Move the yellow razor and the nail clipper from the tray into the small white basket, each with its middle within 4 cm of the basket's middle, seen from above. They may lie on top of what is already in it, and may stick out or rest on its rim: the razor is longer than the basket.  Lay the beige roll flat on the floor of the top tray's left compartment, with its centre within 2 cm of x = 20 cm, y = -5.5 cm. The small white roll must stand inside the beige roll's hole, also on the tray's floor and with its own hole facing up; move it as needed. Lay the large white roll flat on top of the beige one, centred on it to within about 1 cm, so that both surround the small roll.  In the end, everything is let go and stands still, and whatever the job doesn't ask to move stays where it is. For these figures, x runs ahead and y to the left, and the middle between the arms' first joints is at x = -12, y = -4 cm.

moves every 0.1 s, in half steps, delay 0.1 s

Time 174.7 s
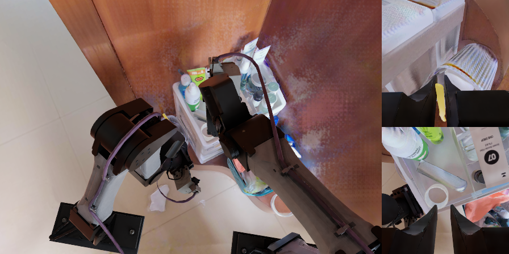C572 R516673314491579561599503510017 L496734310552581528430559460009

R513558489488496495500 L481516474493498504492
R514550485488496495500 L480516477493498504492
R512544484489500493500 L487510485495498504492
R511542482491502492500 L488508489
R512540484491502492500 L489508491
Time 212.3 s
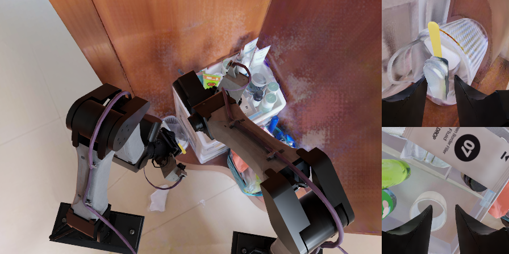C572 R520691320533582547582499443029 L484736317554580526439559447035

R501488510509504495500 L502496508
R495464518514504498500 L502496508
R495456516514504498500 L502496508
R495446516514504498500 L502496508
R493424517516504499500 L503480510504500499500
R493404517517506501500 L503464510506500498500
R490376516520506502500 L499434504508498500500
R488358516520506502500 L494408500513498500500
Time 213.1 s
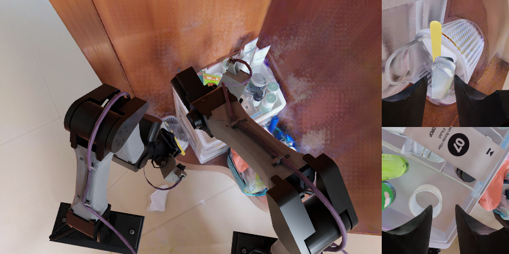C572 R520684318535582544583495444029 L483735316553581525438557446035

R513350500518504505500 L495392476512498498500
R538348488516502505500 L498386459510498499500
R556346472518498505500 L513374454508496498500
R558346471520494504500 L527362466507494496500
R556348464523484499506 L536366461499488498500
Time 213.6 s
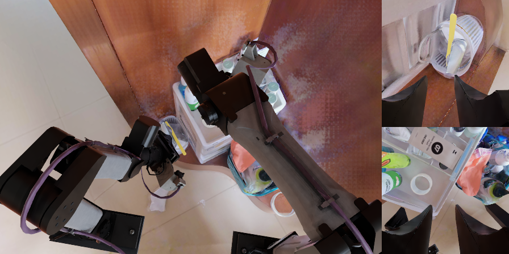C572 R525658312533582547583498444029 L483714307551583525436555447035

R553350460526476496506 L539372456492482500500
R553352456527468494509 L548374458484476503500
R555350454529464491506 L551376457478472505500
R551362455528464489507 L552388452474470510495
R545374457526464488500 L553398448471470513495
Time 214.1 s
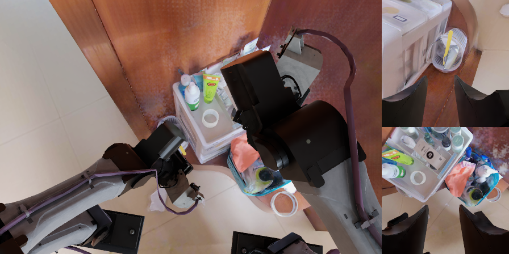C572 R535630302523573564591506460040 L490692291540591512433538436034

R541386458523466487507 L592432459476470503500
R539390458521466487505 L631464471482470495500
R539388456522466489507 L645484469481472493500
R536388455524466488500 L649486468481472491500
R530392461521464487511 L649484462479474492500
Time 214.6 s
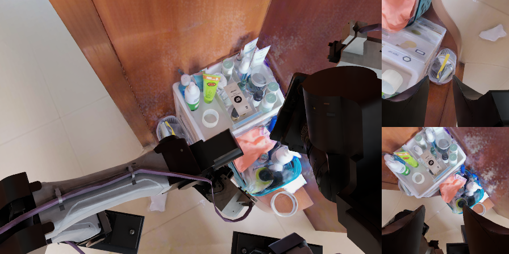C572 R543607292511562578598507481050 L511683281533594501439522424031

R526398469517462486509 L651484455477476493500
R519412475515464487505 L649486453475478493500
R512422477513466489500 L646488452475478495500
R502444485510470491500 L647488454475478495500
R496456493508474493500 L649488453477480495500
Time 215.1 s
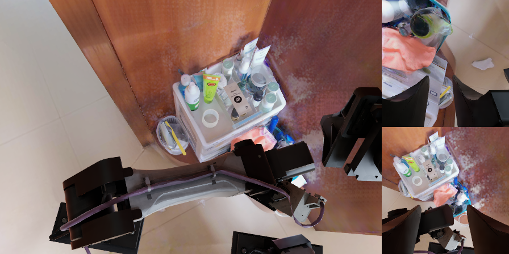C572 R551588283501551586600502498059 L542682273534594493449512415031

R493470498507480496500 L644502453477482495500
R496478499505484496500 L641516449479484494500
R497494509499492498500 L627548450486486494500
R496506520496498501500 L617574451490488495500
R498508521 L591590457495490497500
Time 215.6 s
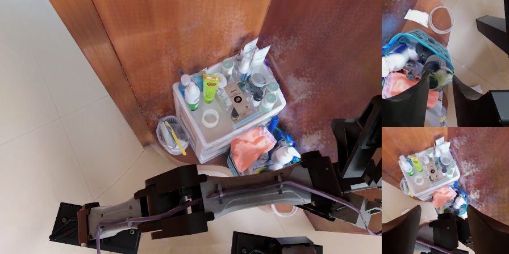C572 R551583282494549587600500507059 L570688265536592487457504410031

R499506517 L575592466499492496500
R500504513 L555592476501494496500
R500502513 L549592483503496495500
R500502513 L524608488502496499500
R500502513 L505626490501496504500
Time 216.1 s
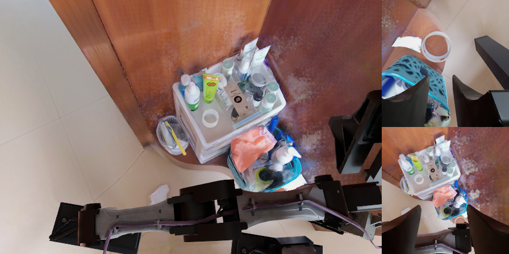C572 R551584282494550586600500507059 L582709257537592486460503408031

R500502513 L486630494502498508500
R500502513 L474636496503498510500
R500502513 L468616498502500508500
R500502513 L465592496502500506500
R500502513 L472562496
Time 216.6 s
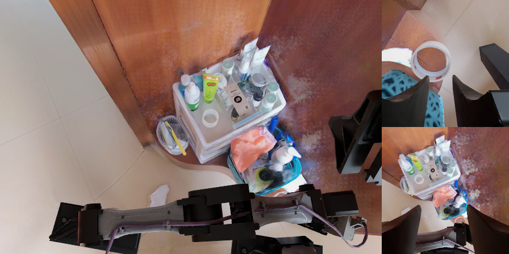C572 R551584282494550586600500507059 L581731256537592487461503408031

R500502513 L479548498
R500502513 L485536500
R500502513 L486532502
R500502513 L485530492499502504500
R500502513 L483532480495502504500
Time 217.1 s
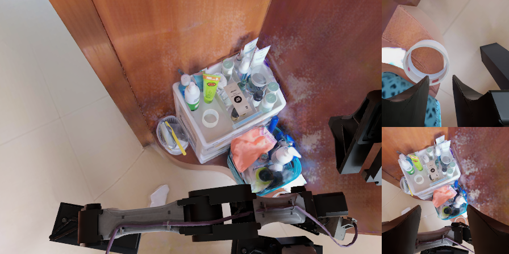C572 R551584282494550586600500507059 L580736256537592487461503408031

R500502513 L486528481495502504500
R500502513 L486526483495502504500
R500502513 L490522488495502504500
R499502511 L489520491
R499500511 L489520493
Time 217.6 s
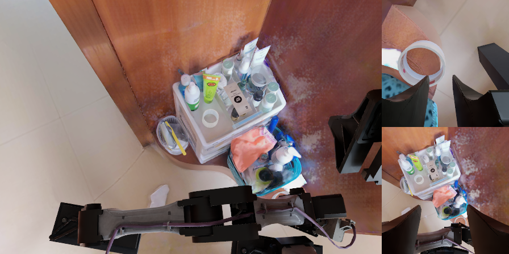C572 R551584283494550586600500507059 L579738255537592486461502408031

R499500511 L491520492
R501500510 L491518492
R500500508 L490520495
R500498506 L492518494
R500500508 L492518494
R500500508 L492518494
R500500508 L492518494
R501500510 L492518494
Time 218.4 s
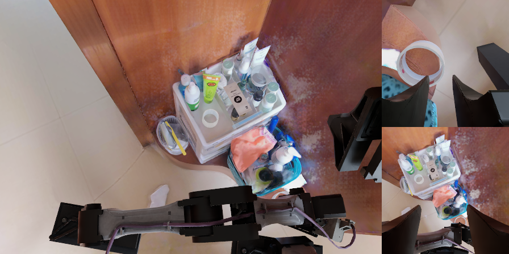C572 R551584283494551586600500507059 L579738254537592485460501408031

R501500510 L492516494
R501500510 L495508497
R500500508 L497504499
R502498508 L499502498
R500500508
R500500508 L498510513
R500498508 L498518526504502499500
R500500508 L495530525
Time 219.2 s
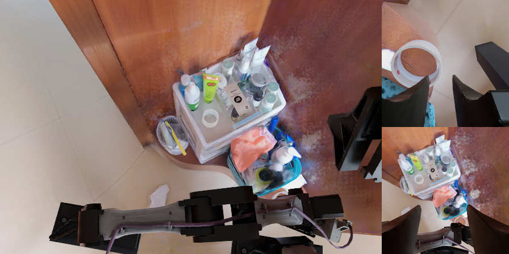C572 R551584283494551586600500507059 L578740254535592484460499408031

R500498508 L495538523
R502498508 L508530525505500494500
R502498508 L521520527504498492500
R500498506 L520514529506498492500
R500498506 L522510531506498492500
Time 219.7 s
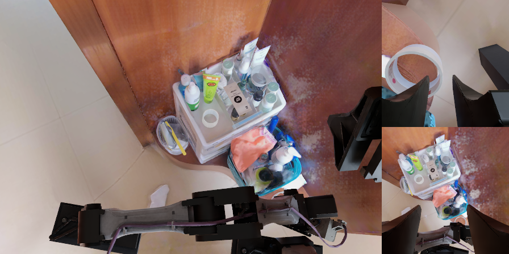C572 R551584283494551586600500507059 L578747254536592484459500409031

R500498506 L507516510503498497500
R500500508 L489526491499500503500
R500498508 L491518492
R502500508 L494510495
R502500508 L497506499500500500469
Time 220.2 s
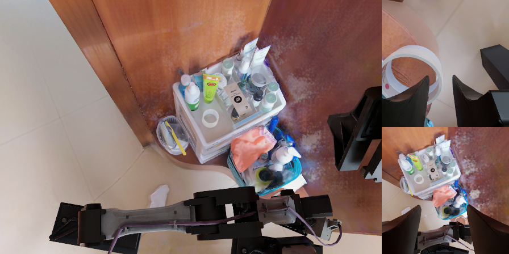C572 R551584283494551586600500507059 L577751254536592484460500409031

R500500508 L497504499500500500469
R499500509 L497504499500500500487
R499500509 L497504499500500500495
R500500508 L497504499500500500495
R502498508 L497504499500500500495
R500500508 L502480499
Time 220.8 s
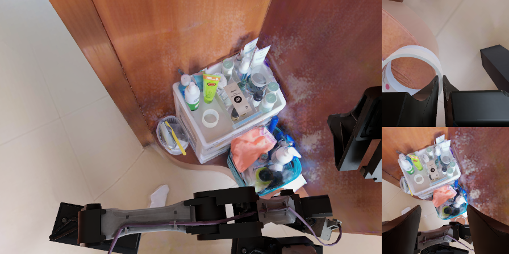C572 R551585283494551586600500507059 L577751254536592484460500409006

R500498508 L508454500501500497495
R500498508 L508424500
R500498508 L506396500
R502498506 L547346510501500489495
R502498506 L595300521504500478495
R500498506 L610270522503500470495
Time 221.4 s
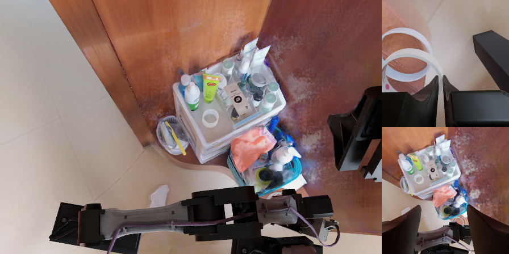C572 R551585283494551586600500507059 L572746254527595483460495409006

R499500509 L601256521504500465495
R500498508 L561258527504500472495
R500500508 L536266535504502474495
R502498508 L498290547504502480495
R502498508 L470308560503500484495
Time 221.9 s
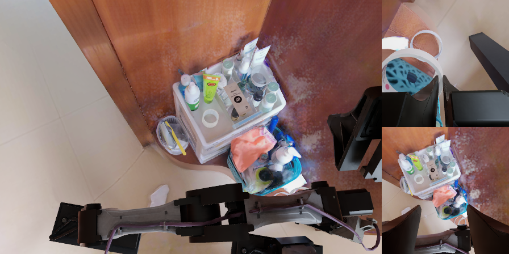C572 R551585283494551586600500507059 L579715255531594483459497409006

R500498508 L446318569504498486495
R500498506 L433330573505496488495
R500498506 L422348579504490486495
R500498506 L415360583504482486495
R500498508 L402382596507472487495
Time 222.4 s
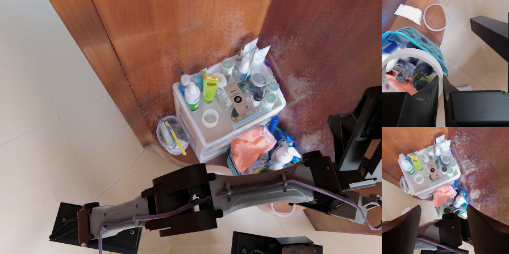C572 R551585283494551586600500507059 L566689267533593486464498407006

R500500508 L394398602509466489495
R500498506 L388410604510464491495
R500498506 L386416603510462491495
R500500508 L391420593510466491495
R502498508 L395426581510468493495
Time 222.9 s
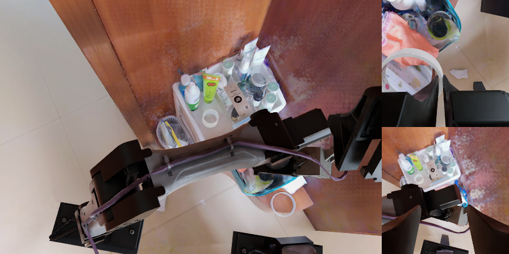C572 R551585283494551586600500507059 L543677284535593494485499401006

R500500508 L405430572508474491495
R500498508 L405436565504478492495
R500498508 L413448571505482490495
R500498508 L423460574507484489495
R502498506 L435496575506492492495
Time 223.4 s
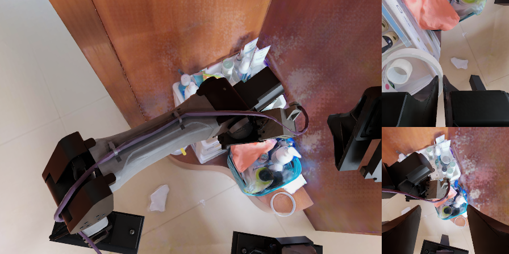C572 R551585283494551586600500507059 L525671299537593501504499400006

R502498506 L446528576505496494495
R500498506 L464538553
R500500508 L479540532
R500498508 L490536514502506499495
R500500508 L490526509
